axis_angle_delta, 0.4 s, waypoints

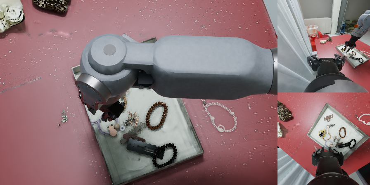R 381 86 62, 1 13 -99, -74 -67 -9, 21. L 300 345 213, 78 -21 -59, -27 -96 -2, 102. Camera 109 69 1021, 30 -8 -95, -26 -97 0

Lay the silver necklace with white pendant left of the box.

right position: -1.4 -3.6 -0.3; rotation: -0.18 0.13 -0.98 10.4; gripper: 2.1
